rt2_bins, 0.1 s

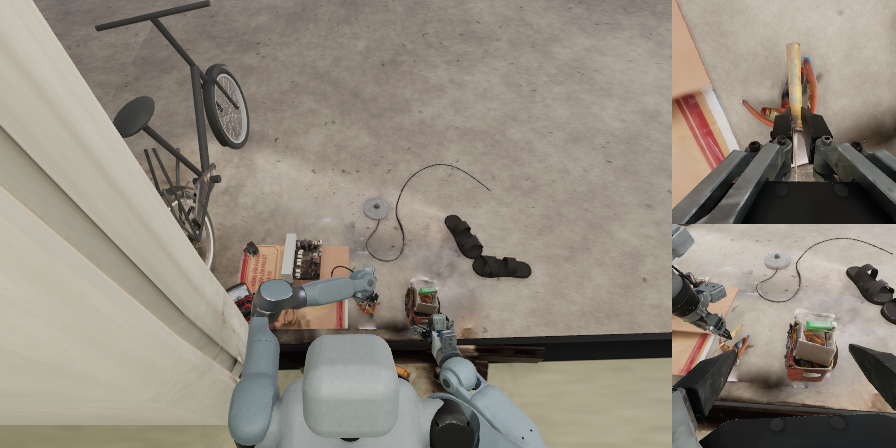R 383 -282 283, 82 9 -57, 12 -99 1, 101. L 528 -97 73, 19 -14 -97, -32 -94 8, 10. Camera -102 11 1548, 57 2 -82, 0 -100 -2

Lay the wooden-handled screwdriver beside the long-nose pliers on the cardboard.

0 128 128 128 128 128 128 0 127 134 128 132 128 113 255
